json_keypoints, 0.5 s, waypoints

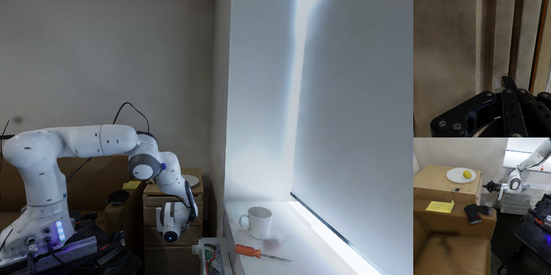R 666 48 129, 75 66 -1, 1 0 100, 1. Camera -200 -848 732, 79 60 -13, 61 -79 2
{"arm": {"points": [576.2, -31.3, 130.5, 666.1, 48.0, 118.9, 666.3, 48.1, 139.4]}}

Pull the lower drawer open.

{"arm": {"points": [576.1, -30.4, 126.0, 666.1, 48.8, 115.4, 666.3, 48.8, 135.4]}}
